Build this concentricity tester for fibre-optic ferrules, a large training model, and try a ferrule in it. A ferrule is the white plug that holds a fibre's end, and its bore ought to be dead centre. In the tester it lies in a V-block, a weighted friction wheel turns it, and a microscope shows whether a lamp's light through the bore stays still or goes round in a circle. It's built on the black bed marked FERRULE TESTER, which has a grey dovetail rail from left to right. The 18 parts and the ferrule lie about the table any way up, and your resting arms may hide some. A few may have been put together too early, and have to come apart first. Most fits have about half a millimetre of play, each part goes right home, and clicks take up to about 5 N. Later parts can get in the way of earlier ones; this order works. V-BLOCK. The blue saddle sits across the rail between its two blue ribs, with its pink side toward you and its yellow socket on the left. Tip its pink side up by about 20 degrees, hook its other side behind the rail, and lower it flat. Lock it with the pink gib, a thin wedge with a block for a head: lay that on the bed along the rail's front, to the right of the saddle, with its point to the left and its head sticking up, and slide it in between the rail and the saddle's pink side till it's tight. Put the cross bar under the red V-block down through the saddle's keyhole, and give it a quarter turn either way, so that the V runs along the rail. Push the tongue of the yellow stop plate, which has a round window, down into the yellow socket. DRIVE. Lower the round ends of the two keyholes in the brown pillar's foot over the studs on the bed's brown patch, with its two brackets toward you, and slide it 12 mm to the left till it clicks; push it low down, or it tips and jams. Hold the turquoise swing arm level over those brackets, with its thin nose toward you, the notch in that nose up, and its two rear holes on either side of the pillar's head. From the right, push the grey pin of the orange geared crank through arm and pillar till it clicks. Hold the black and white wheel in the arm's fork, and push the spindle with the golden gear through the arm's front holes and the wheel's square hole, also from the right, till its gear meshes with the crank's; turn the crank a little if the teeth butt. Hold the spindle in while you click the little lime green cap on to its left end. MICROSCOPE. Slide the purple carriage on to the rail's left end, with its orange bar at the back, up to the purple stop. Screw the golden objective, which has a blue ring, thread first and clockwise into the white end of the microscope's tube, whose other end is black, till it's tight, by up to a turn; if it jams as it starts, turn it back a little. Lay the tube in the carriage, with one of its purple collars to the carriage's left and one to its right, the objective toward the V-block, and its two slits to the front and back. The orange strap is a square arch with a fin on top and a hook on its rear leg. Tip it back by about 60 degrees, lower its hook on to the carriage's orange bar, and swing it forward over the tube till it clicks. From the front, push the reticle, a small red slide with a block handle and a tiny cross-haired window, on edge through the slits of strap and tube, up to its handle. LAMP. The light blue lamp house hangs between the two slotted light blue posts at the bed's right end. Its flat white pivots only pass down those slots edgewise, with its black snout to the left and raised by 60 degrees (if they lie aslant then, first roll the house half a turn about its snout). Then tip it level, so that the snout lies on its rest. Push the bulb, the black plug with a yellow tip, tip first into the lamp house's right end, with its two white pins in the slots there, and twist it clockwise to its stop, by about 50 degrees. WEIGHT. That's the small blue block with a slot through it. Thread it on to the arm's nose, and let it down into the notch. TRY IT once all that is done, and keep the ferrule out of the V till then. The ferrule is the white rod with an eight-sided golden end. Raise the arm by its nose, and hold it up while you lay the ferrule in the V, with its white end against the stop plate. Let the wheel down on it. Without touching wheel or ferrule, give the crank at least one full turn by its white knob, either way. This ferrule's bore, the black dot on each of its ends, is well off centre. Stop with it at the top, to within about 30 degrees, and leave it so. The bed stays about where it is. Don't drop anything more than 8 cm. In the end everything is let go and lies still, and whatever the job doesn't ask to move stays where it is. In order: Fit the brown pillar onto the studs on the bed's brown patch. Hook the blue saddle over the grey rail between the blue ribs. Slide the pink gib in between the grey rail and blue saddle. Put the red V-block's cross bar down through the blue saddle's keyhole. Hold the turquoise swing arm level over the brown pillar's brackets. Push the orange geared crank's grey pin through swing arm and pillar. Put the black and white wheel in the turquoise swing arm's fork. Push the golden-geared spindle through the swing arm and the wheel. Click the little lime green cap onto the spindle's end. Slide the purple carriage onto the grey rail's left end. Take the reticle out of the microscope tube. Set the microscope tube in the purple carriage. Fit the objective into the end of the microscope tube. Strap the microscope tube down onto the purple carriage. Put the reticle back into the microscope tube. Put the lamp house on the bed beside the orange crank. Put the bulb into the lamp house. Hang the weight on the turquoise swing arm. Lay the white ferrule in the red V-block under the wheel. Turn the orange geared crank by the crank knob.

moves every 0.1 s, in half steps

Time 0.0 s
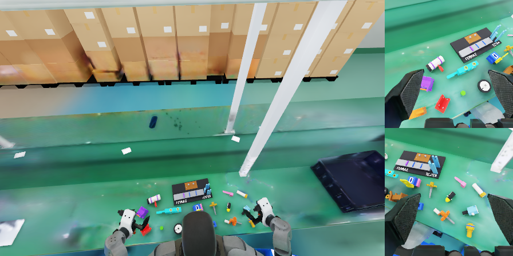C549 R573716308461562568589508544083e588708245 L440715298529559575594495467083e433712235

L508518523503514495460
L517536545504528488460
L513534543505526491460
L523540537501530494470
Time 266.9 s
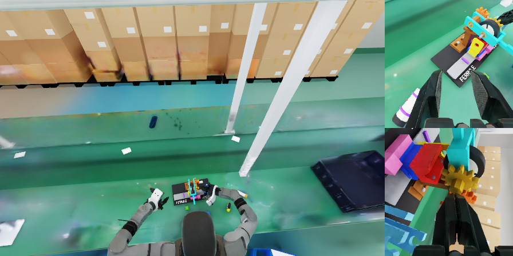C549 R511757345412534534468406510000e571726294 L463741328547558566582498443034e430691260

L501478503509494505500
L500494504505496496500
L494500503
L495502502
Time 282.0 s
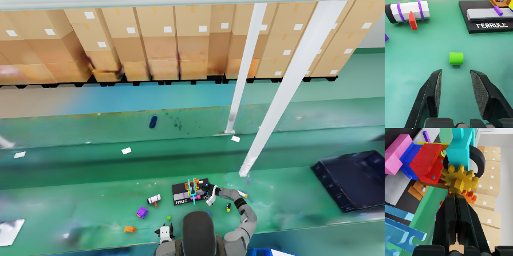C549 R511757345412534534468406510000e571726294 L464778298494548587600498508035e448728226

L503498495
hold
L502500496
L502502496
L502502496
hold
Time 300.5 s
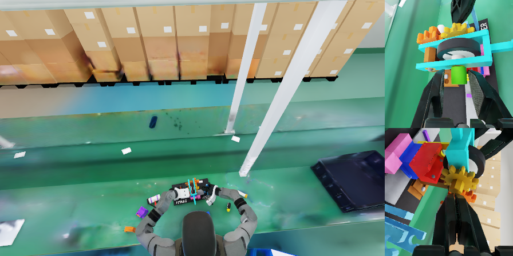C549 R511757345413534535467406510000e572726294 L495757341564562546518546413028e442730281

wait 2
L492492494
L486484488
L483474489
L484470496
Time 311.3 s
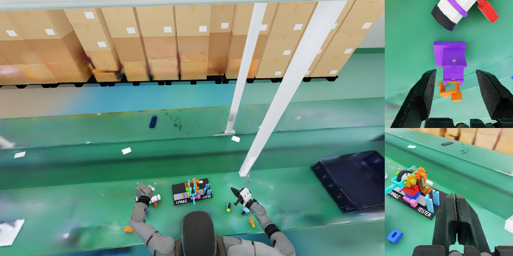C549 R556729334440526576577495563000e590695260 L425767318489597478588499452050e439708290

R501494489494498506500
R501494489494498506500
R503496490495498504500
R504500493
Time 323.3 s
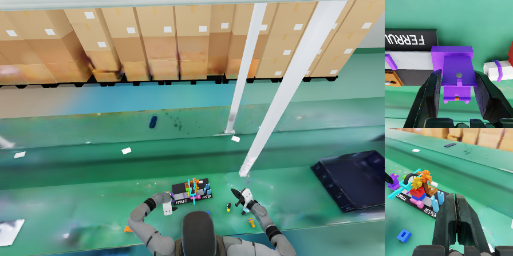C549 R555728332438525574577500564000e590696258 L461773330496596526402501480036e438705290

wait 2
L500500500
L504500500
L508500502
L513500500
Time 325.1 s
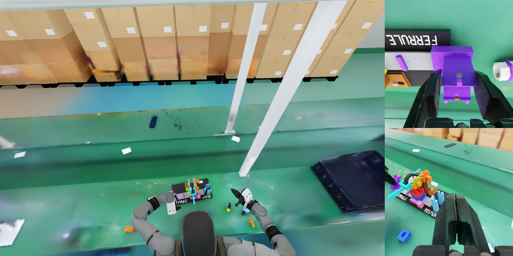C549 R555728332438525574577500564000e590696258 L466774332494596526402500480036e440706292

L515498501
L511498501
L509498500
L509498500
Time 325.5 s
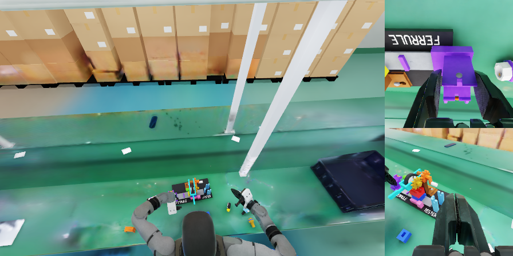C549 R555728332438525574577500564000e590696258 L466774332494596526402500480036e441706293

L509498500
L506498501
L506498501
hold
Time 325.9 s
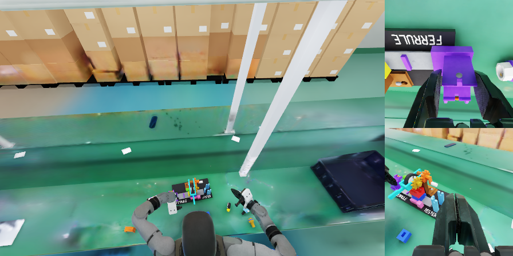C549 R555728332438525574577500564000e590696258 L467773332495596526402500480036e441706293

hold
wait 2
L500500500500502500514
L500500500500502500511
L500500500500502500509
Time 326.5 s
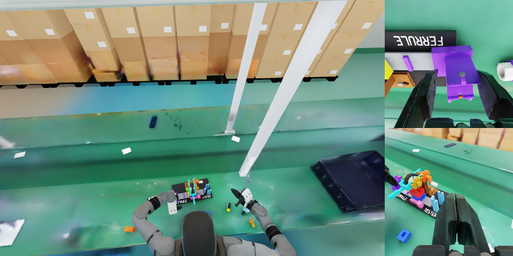C549 R555728332438525574577500564000e590696258 L468773331495596526402500481046e441706293

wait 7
L500500500
L503500499501498503500
L511500501
L516500504
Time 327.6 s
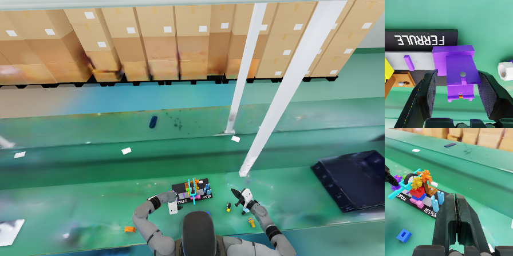C549 R555728332438525574577500564000e590696258 L469773332494596526402500481046e442707294

L519500503
L519498503
L520498504
L522498505
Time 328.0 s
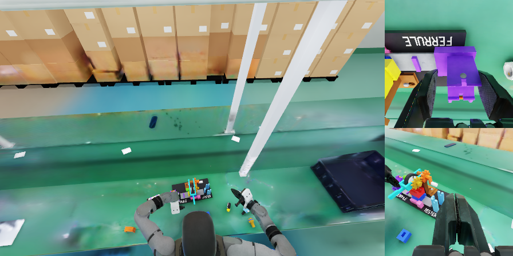C549 R555728332438525574577500564000e590696258 L472774332494596526402499481046e443707295

L522498505
L520498504
L520498504
L520498504
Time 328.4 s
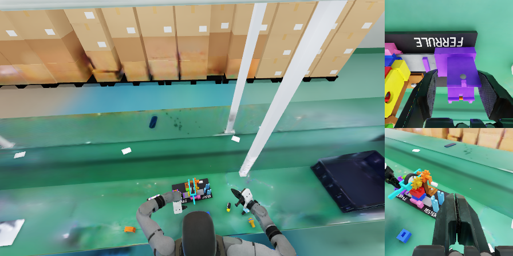C549 R555728332438525574577500564000e590696258 L475774333494596526402499482046e445708297

L520498504
L520498506
L522496505498500495500
L523494503500502491500
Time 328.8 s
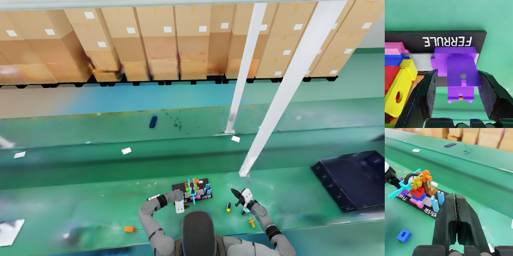C549 R555728332438525574577500564000e590696258 L478773333494596526402499482046e447709298

L516494500499502493500
L516494500499504493500
L515496501501502494500
L513496500501502494500
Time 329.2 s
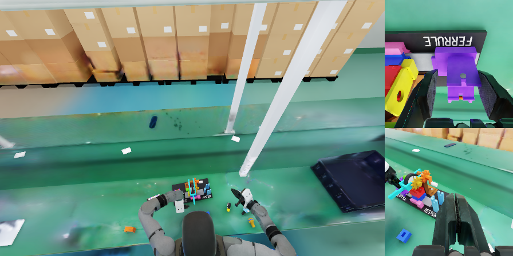C549 R555728332438525574577500564000e590696258 L478773333495596526402499482046e447708298

L506498501500498496500
L497500501500498500500
L491500500500496500500
L493500501
L489500499
L488502496
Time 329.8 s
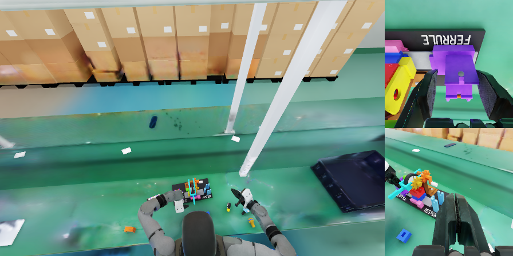C549 R555728332438525574577500564000e590696258 L477773334495596526402500481046e447708298

L490502497
L495496493
L499488490
L499488493
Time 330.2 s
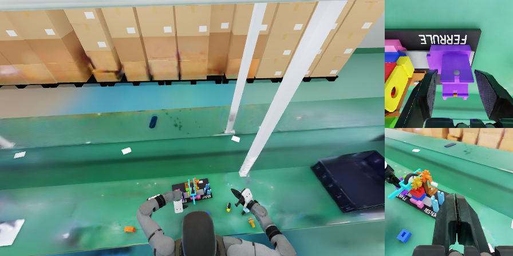C549 R555728332438525574577500564000e590696258 L476772333495596527402500481046e446708297

L500492496
hold
hold
hold
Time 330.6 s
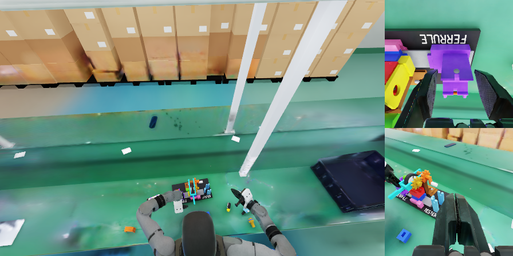C549 R555728332438525574577500564000e590696258 L476772333495596526402500481046e445707297

hold
hold
hold
hold
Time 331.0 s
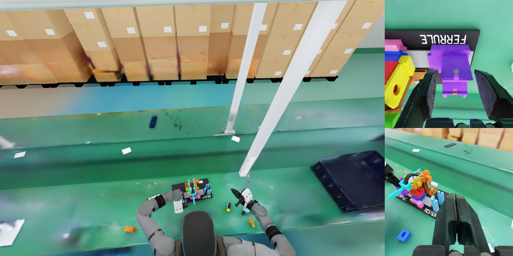C549 R555728332438525574577500564000e590696258 L476771333495596526402500481046e445707297

hold
L501488498
L501476494502502501500
L502464492
L504462488
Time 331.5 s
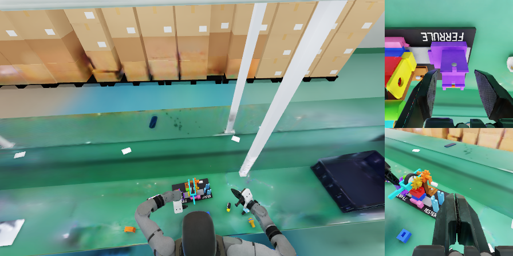C549 R555728332438525574577500564000e590696258 L476767332495596527402500481046e444705296

L496464486500498500500
L485466485
L458472484499494502478
L439478483499492502478
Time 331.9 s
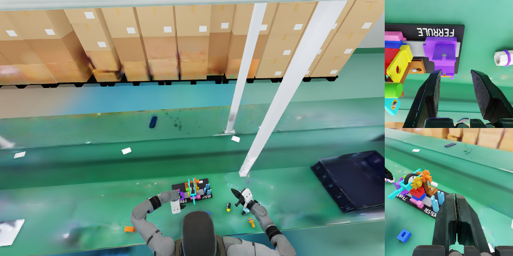C549 R555728332438525574577500564000e590696258 L471761330493596527403499477031e440701292

L438486485499492502488
L440500488501494498500
L436512493503494495500
L423522495503492495500
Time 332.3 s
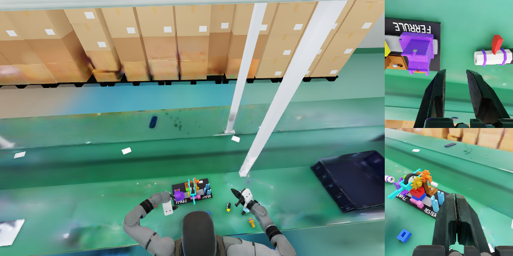C549 R555728332438525574577500564000e590696258 L459761328493596527404501472025e435699285

L423536491501492498500
L431544485497492501500e485518474
L441546484496492503500e488520480
L456530492501494503500
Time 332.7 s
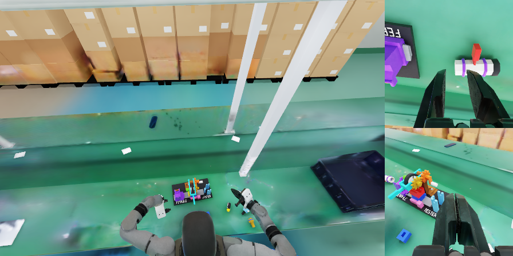C549 R555728332438525574577500564000e590696258 L449768325493597525406502467025e432701280

L463518496503496504500
L466520491
L469520490498496504500
L473520488
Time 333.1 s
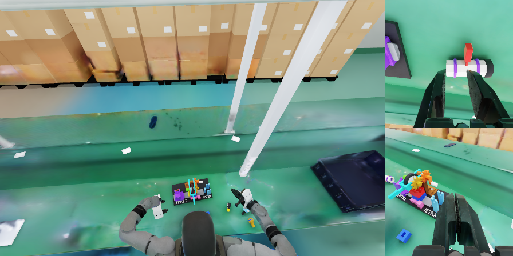C549 R555728332438525574577500564000e590696258 L445770324492596526406502465025e431702278

L475518487
L478516486
L479516489498498504500
L482514488
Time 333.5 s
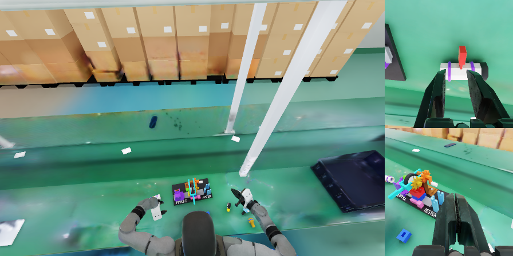C549 R555728332438525574577500564000e590696258 L443772323492596526407501465025e431702278

L481514490
L482514491498496504500
L484512491
L488508493
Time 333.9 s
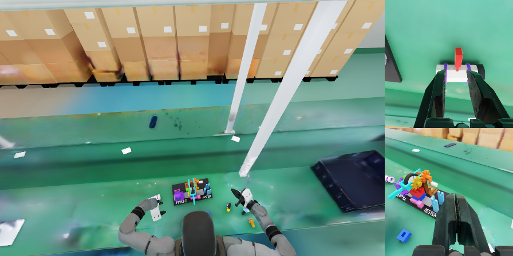C549 R555728332438525574577500564000e590696258 L441773323491596526407501463025e431702277

L490506493
L490508493
L490508493
L491506495
L496502498
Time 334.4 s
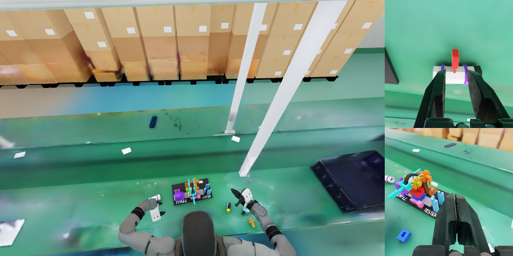C549 R555728332438525574577500564000e590696258 L440773322490596525407500463025e431703277

hold
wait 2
L498516504
L496528507502502501500
L495526509
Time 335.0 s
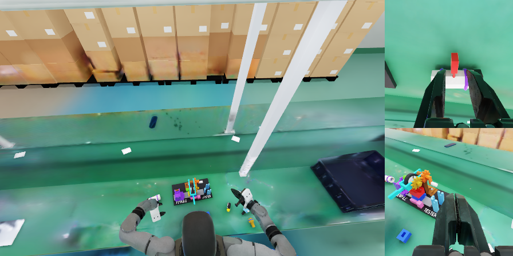C549 R555728332438525574577500564000e590696258 L440777322489596525407499463025e431704278

L497522510
L499520511
L500522509
L496512507
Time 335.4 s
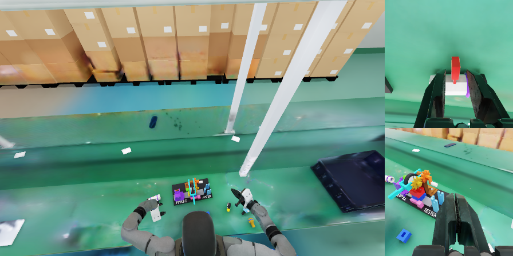C549 R555728332438525574577500564000e590696258 L439780323489596526407499463025e432706280

L497510505
L499510506
L502514505
L499512506
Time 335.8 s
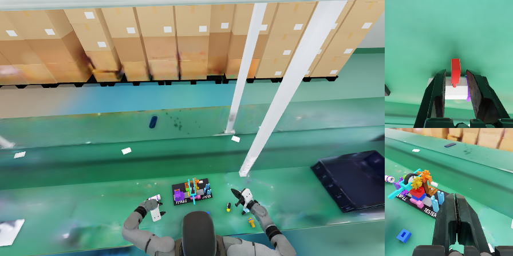C549 R555728332438525574577500564000e590696258 L439782324489596526407499463025e433707281

L499512506
L500510504
L501506503500500500476
L501502503500500500476
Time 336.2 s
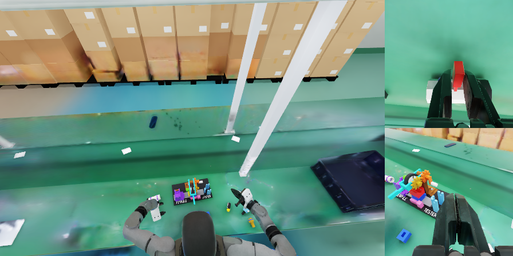C549 R555728332438525574577500564000e590696258 L439783324489596526407499463011e433708281

L501502503500500500489
L502502501500500500492
L502500501500500500492
L502500501500500500492
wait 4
L503500495
L503500490
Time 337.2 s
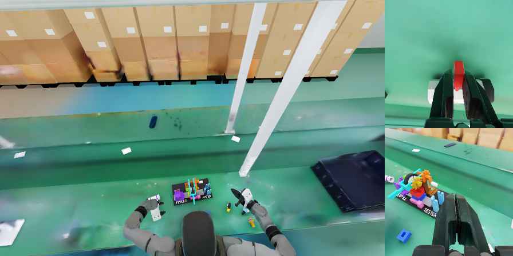C549 R555728332438525574577500564000e590696258 L439784324489596526407499463010e433708281

L505500482
L506500476
L510500469
L511500467
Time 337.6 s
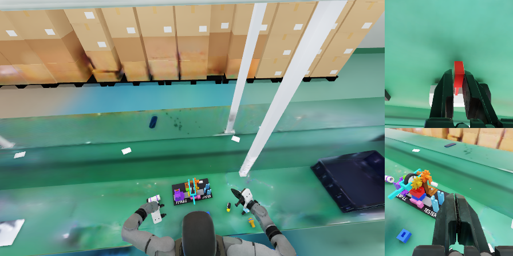C549 R555728332438525574577500564000e590696258 L440784321489596526407500463010e432708279

L513500464
L512502465
L513500468
L511500472
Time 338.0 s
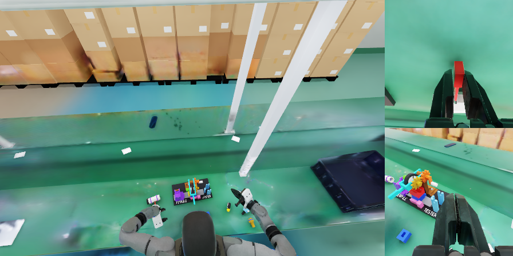C549 R555728332438525574577500564000e590696258 L443784315489596526407500463010e431707276

L506498480
L501500485
L501502485
L500502484
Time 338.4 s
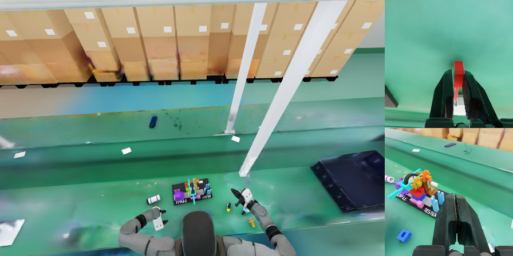C549 R555728332438525574577500564000e590696258 L444784313490596526407500463010e430707275

L499502488
L499502488
L500504487
L501504485
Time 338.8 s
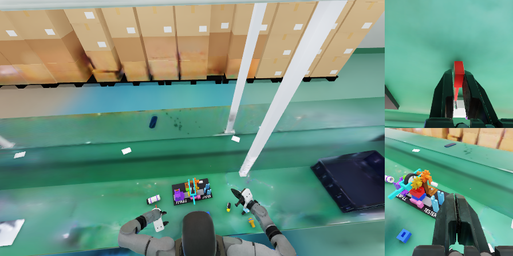C549 R555728332438525574577500564000e590696258 L445785311490596526407500463010e430707274

L499502490
L498500492
L497500494
L497500494
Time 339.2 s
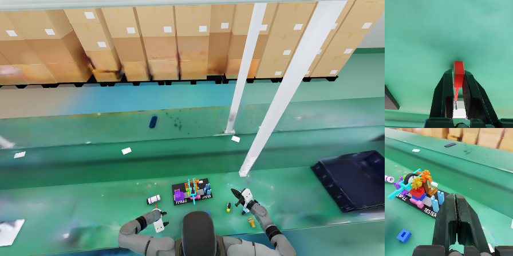C549 R555728332438525574577500564000e590696258 L445785311490596526407500463010e430707274

L497500494
L497500494
L497500496
hold
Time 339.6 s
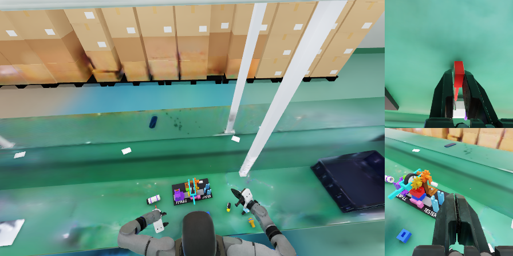C549 R555728332438525574577500564000e590696258 L444785310489596526407499463010e430707274

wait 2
L500502500
L500504500
L500506500
L500510500
L500500500
L500500500
L502498496
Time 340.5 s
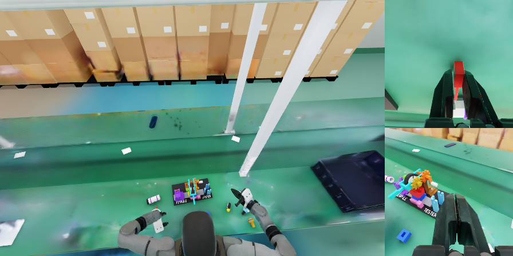C549 R555728332438525574577500564000e590696258 L444785310489596526407499463010e430707274

hold
hold
hold
hold
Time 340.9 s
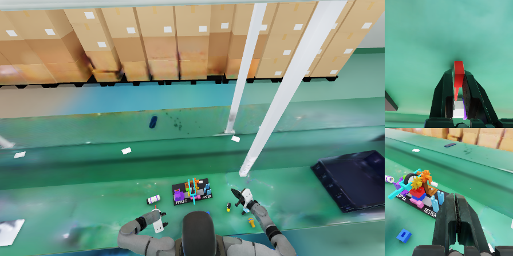C549 R555728332438525574577500564000e590696258 L444785310488596526407499463010e430707273

L501500503502500501515
L501500503502498501515
L501500503502500501512
hold
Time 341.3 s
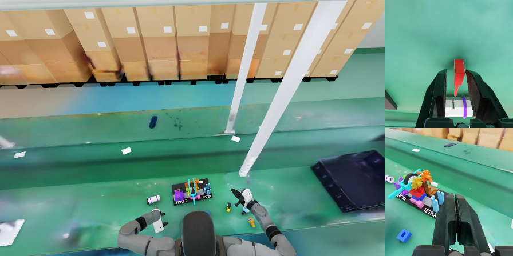C549 R555728332438525574577500564000e590696258 L444785311488596527407499463023e430707273

hold
hold
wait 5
L502490496501500498500
L505478491500498496500
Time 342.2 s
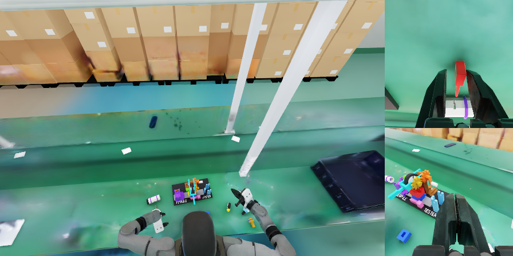C549 R555728332438525574577500564000e590696258 L444784310489596526407499463023e430706273

L506468489
L506462492
L507458495
L505456496501496498500
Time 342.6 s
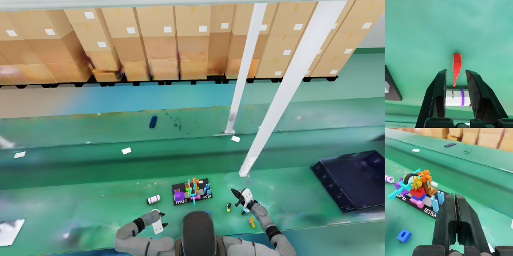C549 R555728332438525574577500564000e590696258 L445778308489596527407500462023e429702270

L490460519506482501527
L475468543510468503527
L465474556510456503515
L460478553508452502500
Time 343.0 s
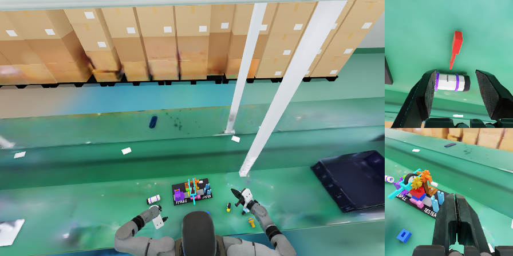C549 R555728332438525574577500564000e590696258 L441773314483594528415500448050e429701271

L461480543507450499500
L461482538506450497500
L464484533507450495500
L465486531506450494500
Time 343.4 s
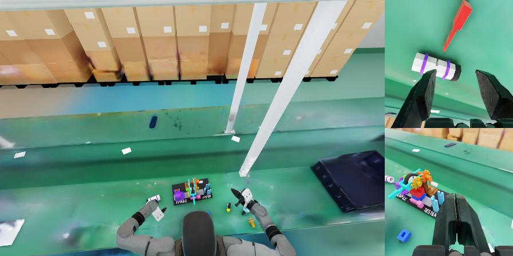C549 R555728332438525574577500564000e590696258 L435772319476594524432501426050e430702274

L470488527506450494500
L472486526505450491500
L473486524505450491500
L476484523506450489500e504516509
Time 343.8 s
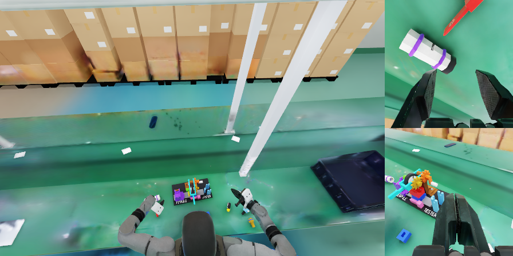C549 R555728332438525574577500564000e590696258 L431771322473595517455503411050e431704276

L482484525505450487500e504518509
L486482526506452485500
L489480528507452483500
L490484522505452482500
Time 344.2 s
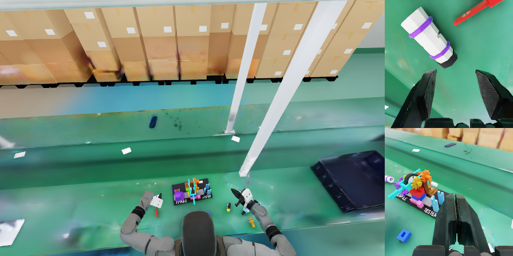C549 R555728332438525574577500564000e590696258 L429770324477597510481505402050e431707278

L494486524504454480500
L497488523503454477500
L497492523503456477500
L498494521504456475500
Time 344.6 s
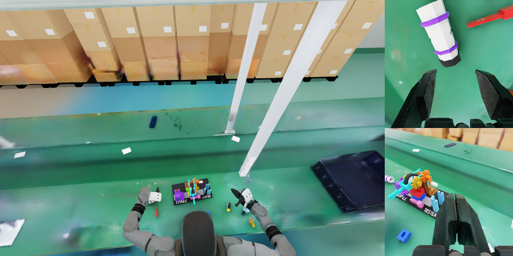C549 R555728332438525574577500564000e590696258 L429771327486599504507505400050e433709281

L499498520503458477500
L498500517504462480500
L497498514503474486500
L494498511504480488500
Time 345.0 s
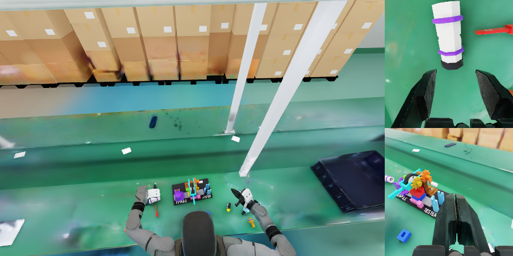C549 R555728332438525574577500564000e590696258 L428772328495600502526503403050e434711283

L494500508503482490500
L495502509503482490500
L495504509503484490500
L496500507504488493500
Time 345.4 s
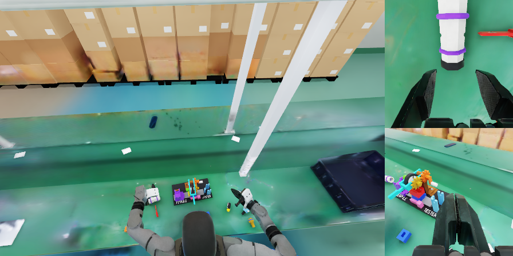C549 R555728332438525574577500564000e590696258 L428774328499600501535501406050e435712284

L496496507505492496500
L500492509
L498492508
L498492508
L499492506
